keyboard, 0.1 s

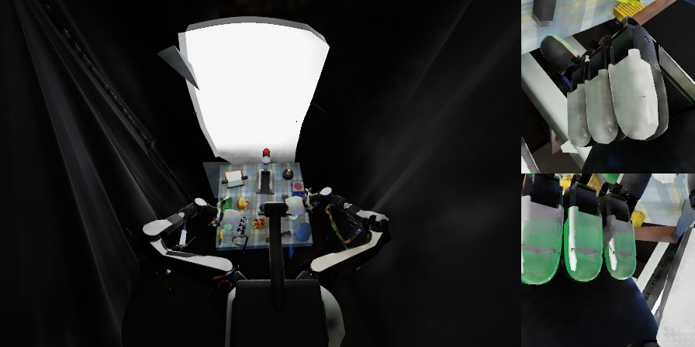R 181 1206 540, 2 97 -25, 100 0 7, 27, tips 50 103 68, 59 59 79, 27 85 -5, 45 78 -12, 57 80 -32. L -146 1183 448, -6 95 -31, 98 -1 -21, 22, tips 37 -98 72, 40 -53 78, 18 -76 6, 34 -76 -8, 48 -75 -21. Camera 1256, 0 84 55, 100 0 0

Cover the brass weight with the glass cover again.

R> x27 L> a7 f2 w3 k1 j1 z6
